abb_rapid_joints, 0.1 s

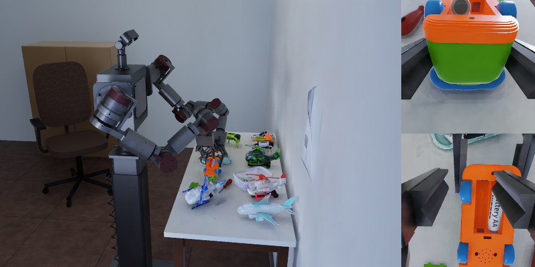R joints 145 -93 -97 -75 39 105 -43, 368 -5 110, 6 56 -83, 100 -9 2, 42. L joints 42 89 -59 -59 -74 67 61, 394 4 57, -10 -82 -56, -99 12 0, 60. Camera 515 -1774 879, -10 93 -34, 99 11 0
T_ROB_R: MoveAbsJ [145.3,-92.8,-97.0,-74.7,38.5,104.5,-43.2], vmax, fine, tool0;
T_ROB_R: g_MoveTo 41.7;
T_ROB_L: MoveAbsJ [42.1,89.0,-58.9,-59.4,-73.9,66.8,60.7], vmax, fine, tool0;
T_ROB_L: g_MoveTo 59.7;

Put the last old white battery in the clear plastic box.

T_ROB_R: MoveAbsJ [145.3,-92.0,-96.2,-76.6,38.9,107.1,-42.1], vmax, fine, tool0;
T_ROB_R: g_MoveTo 41.6;
T_ROB_L: MoveAbsJ [42.0,88.8,-58.9,-58.9,-74.0,67.2,61.2], vmax, fine, tool0;
T_ROB_L: g_MoveTo 39.7;
